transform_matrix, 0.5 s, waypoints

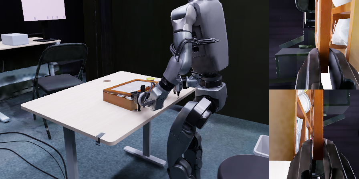R 203 -46 72, 81 58 -7, 10 0 100, 10. L 210 184 73, 94 -33 -12, -12 2 -99, 10. Camera -450 1014 470, 58 -75 -33, -79 -61 0
right matrix: -0.581 0.095 0.809 0.203 0.812 -0.004 0.584 -0.046 0.059 0.995 -0.075 0.072; gripper: 0.010
left matrix: -0.329 -0.115 0.937 0.210 -0.944 0.021 -0.329 0.184 0.018 -0.993 -0.116 0.073; gripper: 0.010

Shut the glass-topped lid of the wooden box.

right matrix: -0.579 0.084 0.811 0.208 0.814 0.002 0.581 -0.051 0.048 0.996 -0.069 0.073; gripper: 0.000
left matrix: -0.331 -0.024 0.943 0.203 -0.943 -0.016 -0.332 0.184 0.023 -1.000 -0.017 0.089; gripper: 0.000
